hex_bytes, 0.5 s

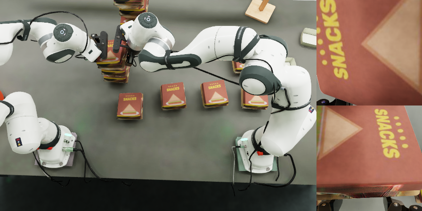R -152 1008 608, -33 94 13, 13 -9 99, 64. L -299 1021 649, 15 93 35, -3 36 -93, 34. Camera 1242, 0 94 33, 100 0 0

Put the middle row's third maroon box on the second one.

6FE8107F87FD7FF7E748272E81380D8008008009FC
